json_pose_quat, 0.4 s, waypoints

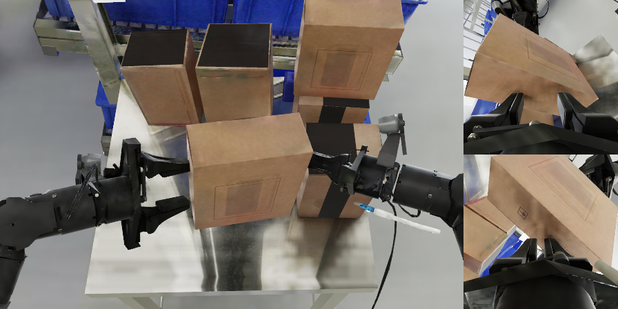R 276 -100 325, 38 91 -15, -48 34 81, 9. L 227 89 338, 41 -80 -43, -62 11 -78, 45. Camera -33 -7 881, 50 4 -87, 1 -100 -3
{"right": {"position": [0.276, -0.100, 0.325], "rotation": [0.314, -0.078, 0.755, 0.570], "gripper": 0.009}, "left": {"position": [0.227, 0.089, 0.338], "rotation": [0.015, 0.403, -0.744, 0.533], "gripper": 0.045}}

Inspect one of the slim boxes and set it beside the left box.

{"right": {"position": [0.338, -0.091, 0.420], "rotation": [0.315, -0.005, 0.702, 0.638], "gripper": 0.010}, "left": {"position": [0.282, 0.076, 0.410], "rotation": [0.039, 0.403, -0.686, 0.604]}}
